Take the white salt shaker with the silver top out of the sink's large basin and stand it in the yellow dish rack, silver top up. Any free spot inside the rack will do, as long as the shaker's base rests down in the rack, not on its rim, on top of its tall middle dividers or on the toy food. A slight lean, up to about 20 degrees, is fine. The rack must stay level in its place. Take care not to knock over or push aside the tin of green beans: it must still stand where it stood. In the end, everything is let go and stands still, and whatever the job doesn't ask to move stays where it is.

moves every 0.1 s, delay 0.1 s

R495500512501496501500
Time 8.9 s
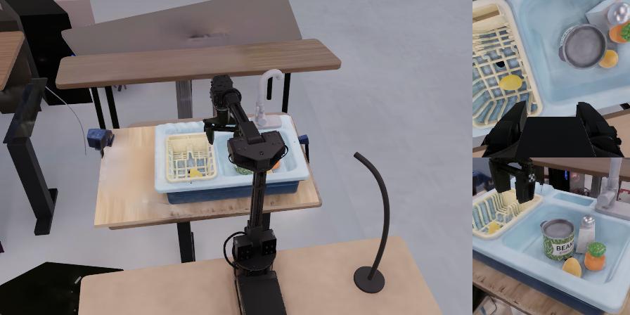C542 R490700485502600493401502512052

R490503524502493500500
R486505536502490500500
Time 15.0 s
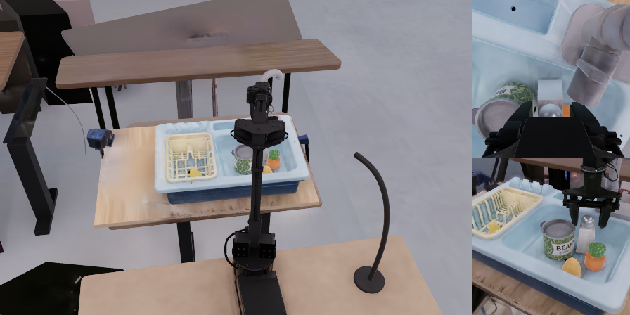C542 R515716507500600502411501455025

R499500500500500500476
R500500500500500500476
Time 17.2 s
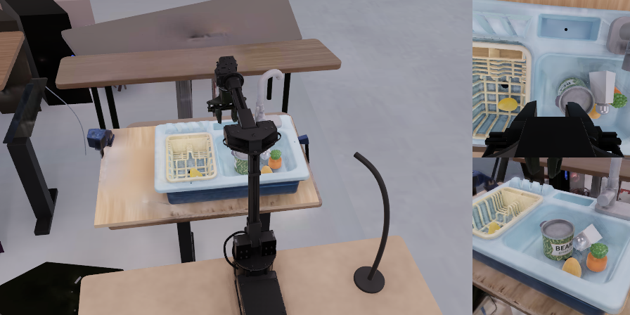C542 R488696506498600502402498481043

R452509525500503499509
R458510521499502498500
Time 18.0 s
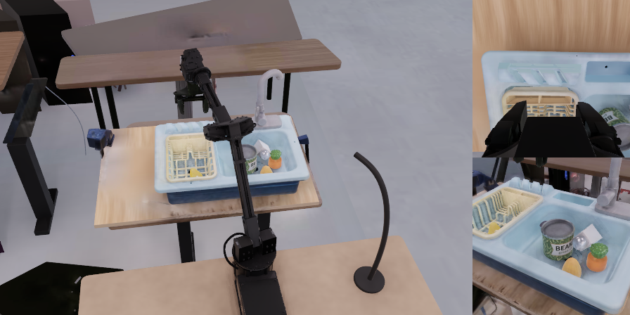C542 R469699517498600501401498485051

R499499499
hold
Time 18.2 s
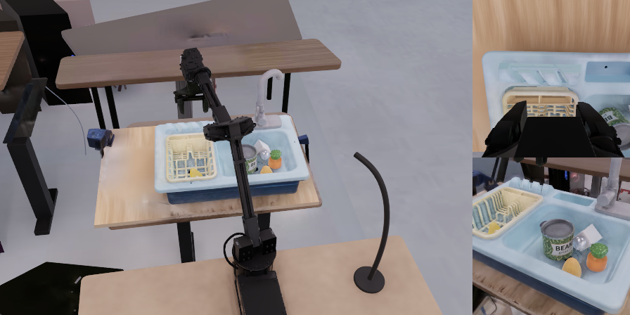C542 R469699517498600501401498485051

R499499498
R499499498
R499498499
R499498499
R499499499
R498499498
hold
R511501494
R524504489501501500500
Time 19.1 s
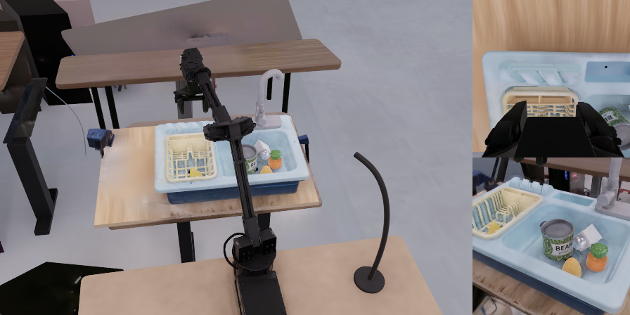C542 R469701517498600500401498485051

R533503486504503505500
R538495486507506510500
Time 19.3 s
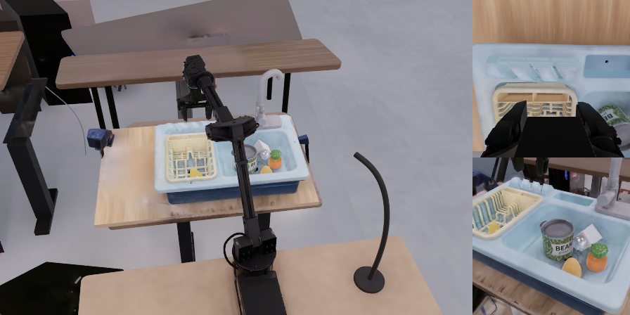C542 R475704514497600501401497486051

R535494488506507510500
R534495489506507510500
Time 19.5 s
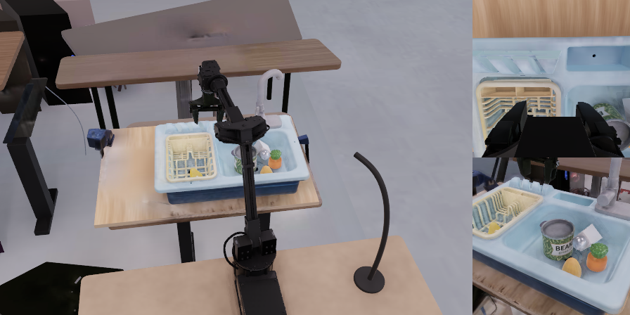C542 R482704512490599505401490490051

R535498489506506511500
R534498490506506510500
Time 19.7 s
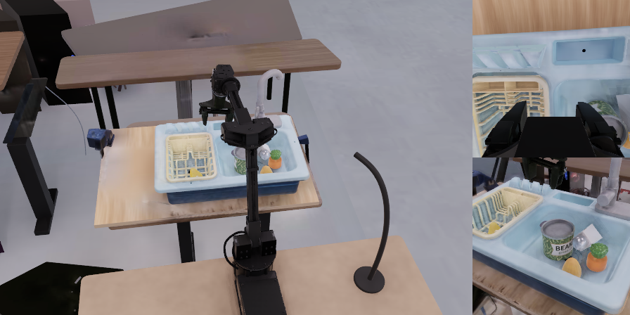C542 R487705510482598508402483491051

R536499493506507510500
R538499495506507511500
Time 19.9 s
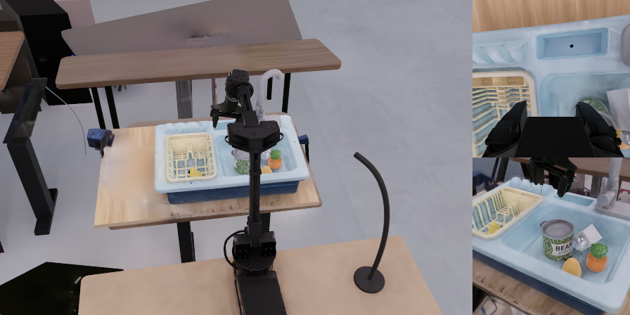C542 R493705508475596512403476493051

R536500496505507510500
R537500500506508510500
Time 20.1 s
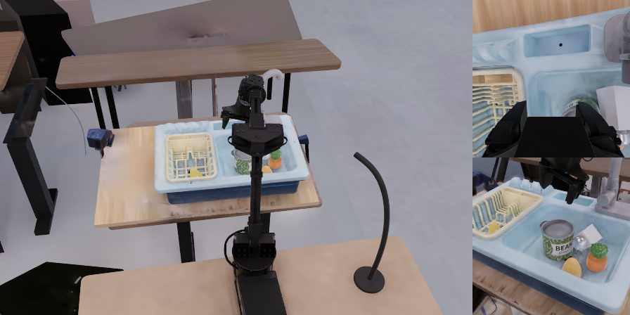C542 R500706507468593516405468496051

R538501502506508511500
R536502502505507509500
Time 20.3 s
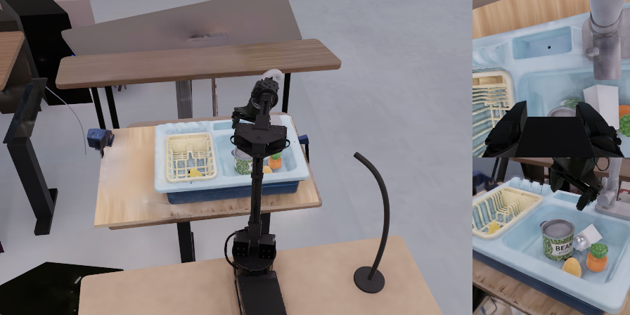C542 R506706508461589522408461497051

R536506503503506507500
R532507504502505505500
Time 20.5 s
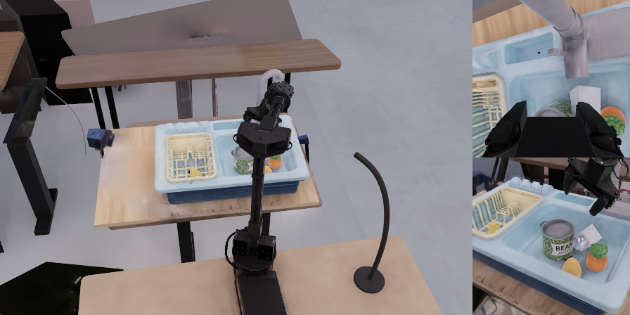C542 R513705509458587527410456498051

R528509504501504505500
R518507502500502503500
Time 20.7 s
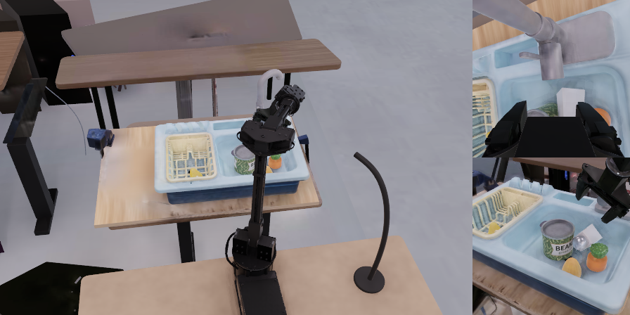C542 R518708509455585528412453500051

R507509500
R499512500
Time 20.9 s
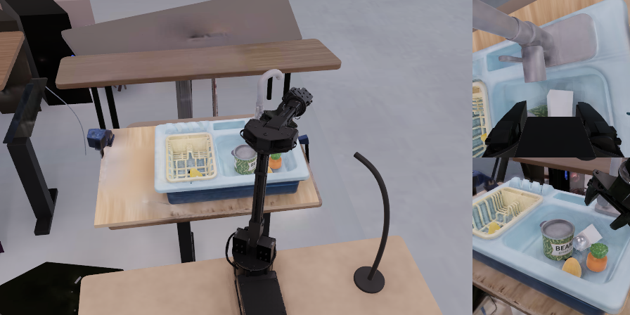C542 R520709510455585529412453501051

R497512501
R496512500
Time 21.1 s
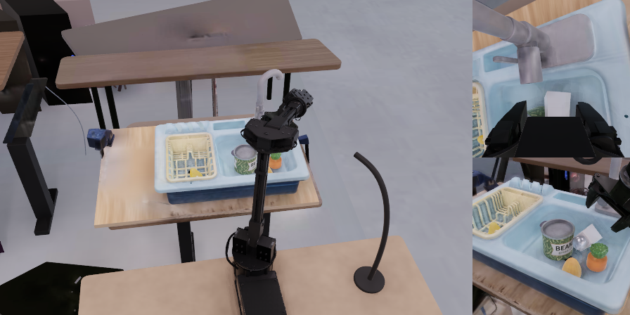C542 R521711510455585529412453502051

R497507500
R496506500
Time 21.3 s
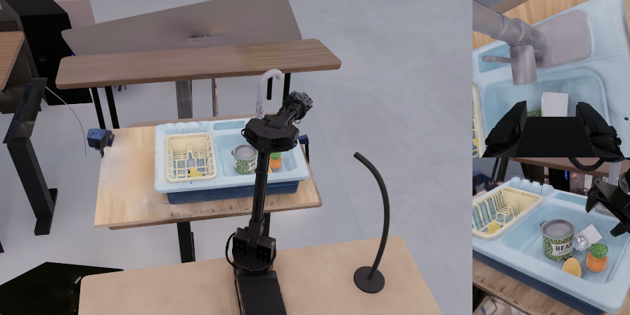C542 R521713510455585529412453502051

R495506500
R494508500
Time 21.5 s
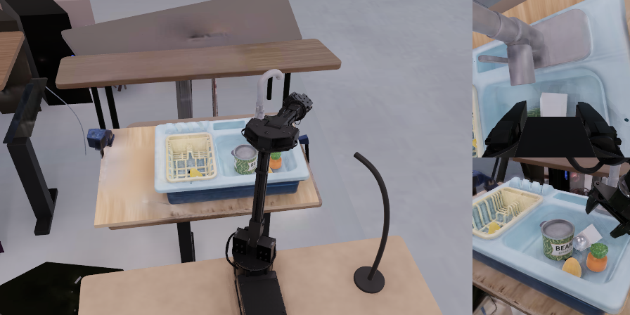C542 R521714510456585530412453502051

R493507500
R493505500
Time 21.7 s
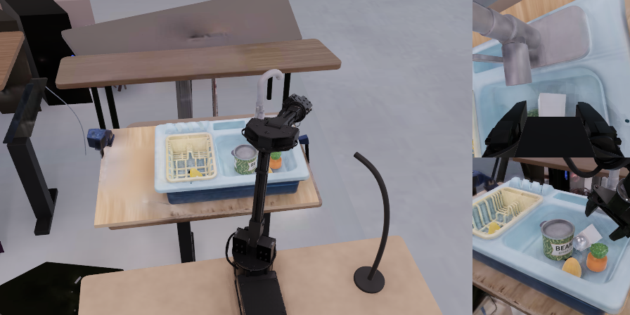C542 R520715510456585530412453503051

R495503500
R496501500
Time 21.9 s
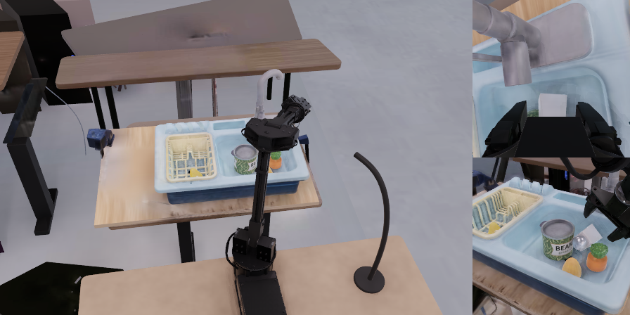C542 R520716510456585529412453503051

R496501500
R496500500
R496501500
R496501500
R496501500
R496500500
R496500500
R497500500
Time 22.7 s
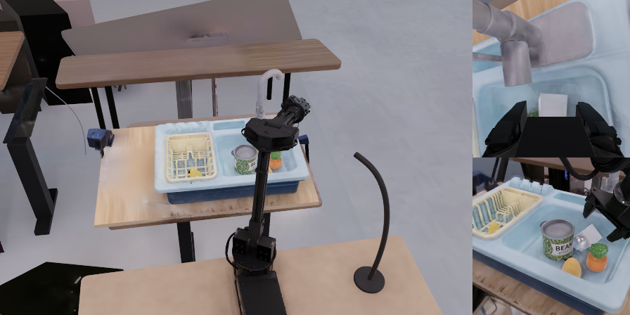C542 R519716510455585529412453502051

R498500500
R498500500
R498500500
R498500500
R498500500
R498500500
R498500500
hold
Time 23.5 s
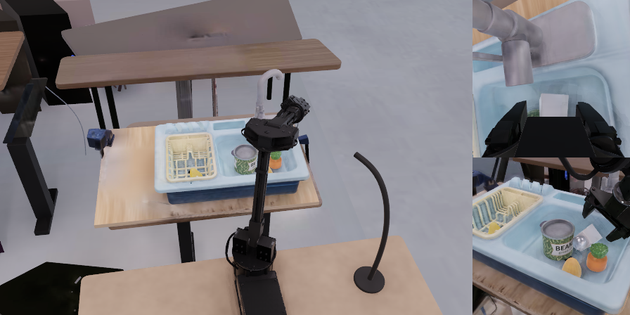C542 R519716510455585529412453502051

hold
hold
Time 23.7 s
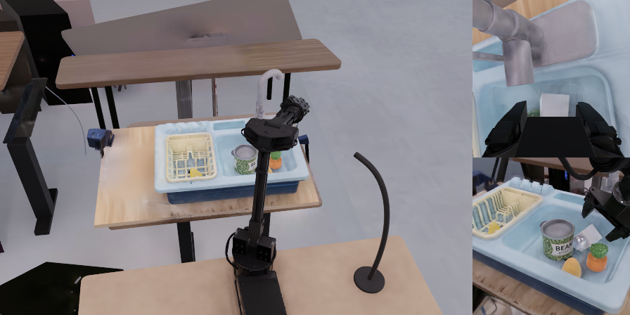C542 R519716510455585529412453502051

hold
R497505500
R495511500
R493513500
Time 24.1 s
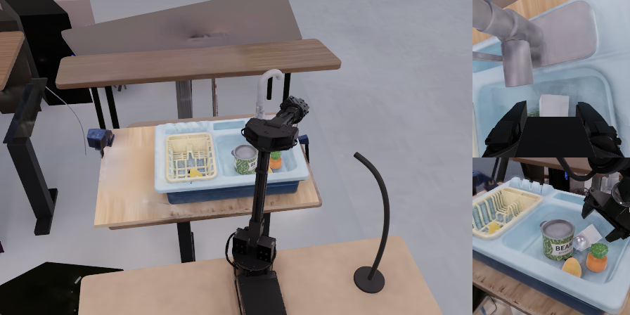C542 R518718510456584530412453502051

R493512500
R495508499
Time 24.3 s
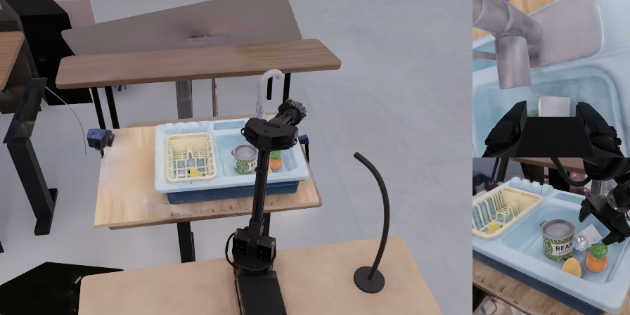C542 R517720510455584529412453502051

R496506499
R496506500
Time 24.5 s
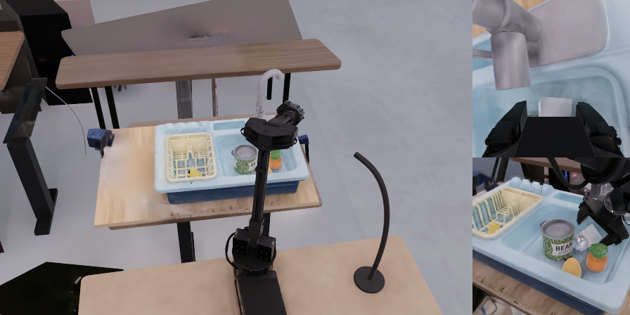C542 R516721510455585529412453502051

R497506500
R496506500
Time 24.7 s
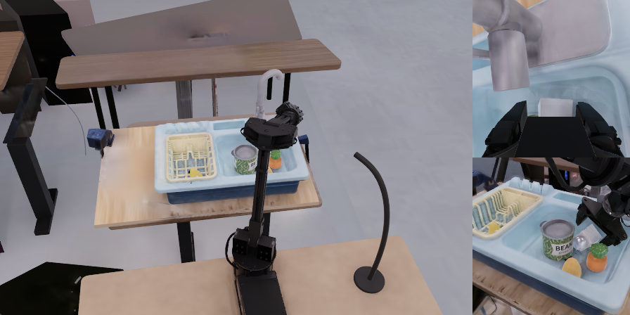C542 R515722510455584529412453502051

R496506500
R497505499
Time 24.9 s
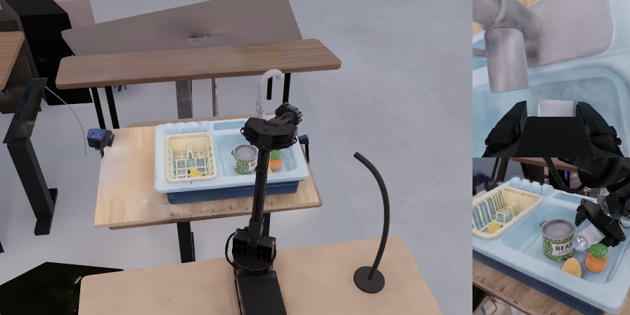C542 R515723510455584529412453502051

R498504499
R498504500
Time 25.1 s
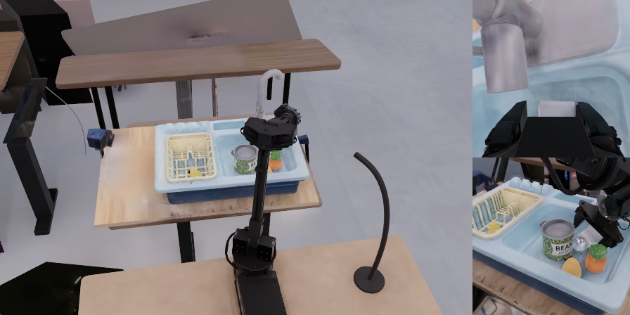C542 R514724510455584529412453502051

R498503500
hold
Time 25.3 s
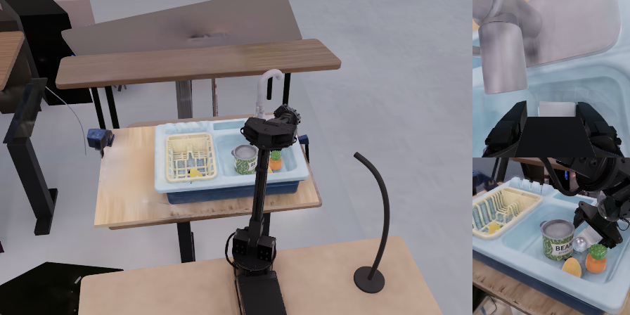C542 R514725510455584529412453502051

hold
hold
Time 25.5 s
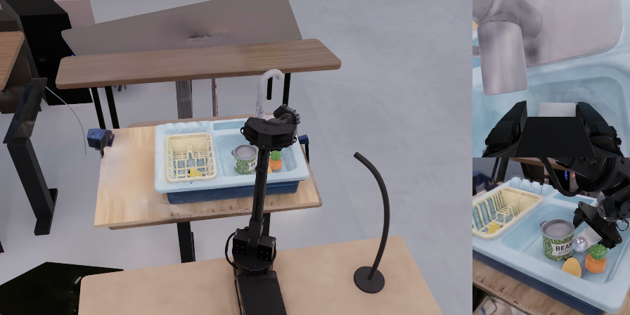C542 R514725510455584529412453502051

R501502499
R501504499
R501503499
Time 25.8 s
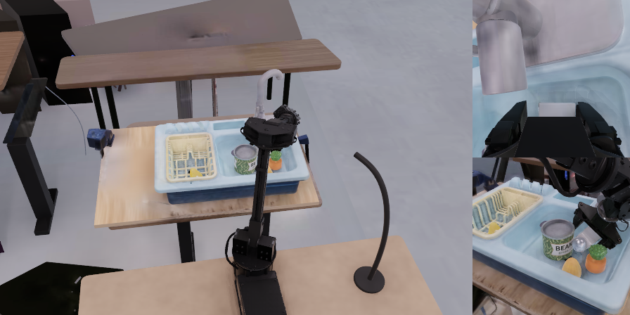C542 R514725510455584529412453501051

hold
hold
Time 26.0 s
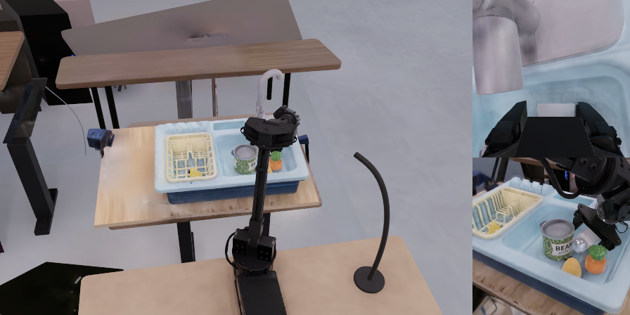C542 R514726510455584529412453501051

hold
R500501499500501500460
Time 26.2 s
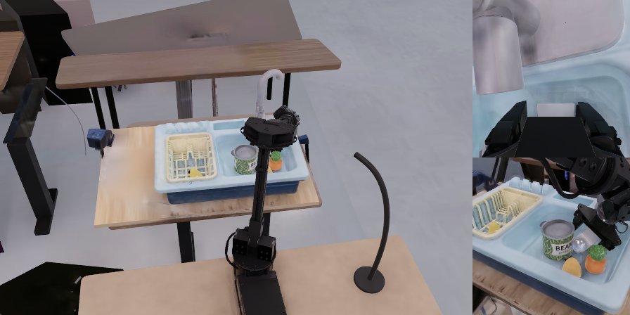C542 R514726510455584529412453501051

R500501499500500500460
R501499500500500500462
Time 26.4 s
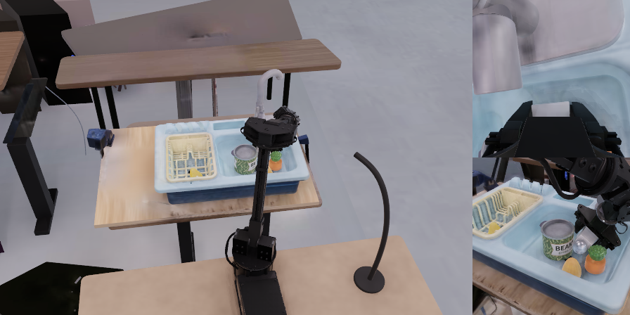C542 R514726510455584529412452502036

R501499500500500500465
R500499500500500500465
